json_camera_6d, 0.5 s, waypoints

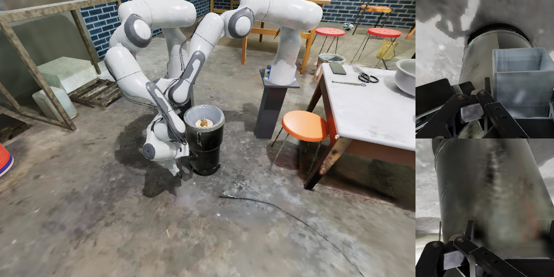R -87 66 1061, 46 4 89, -67 -64 37, 88. L -140 -24 1093, 35 73 58, 25 -67 70, 50. Camera 984, 0 -73 -69
{"right": {"position": [-0.087, 0.066, 1.061], "rotation": [-0.582, 0.769, 0.266, -0.674, -0.639, 0.372], "gripper": 0.088}, "left": {"position": [-0.140, -0.024, 1.093], "rotation": [-0.904, 0.095, 0.417, 0.251, -0.672, 0.697], "gripper": 0.050}}

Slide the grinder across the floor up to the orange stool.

{"right": {"position": [-0.034, 0.054, 1.071], "rotation": [-0.541, 0.779, 0.317, -0.691, -0.627, 0.360], "gripper": 0.088}, "left": {"position": [-0.088, -0.021, 1.080], "rotation": [-0.843, 0.209, 0.496, 0.246, -0.671, 0.700], "gripper": 0.050}}
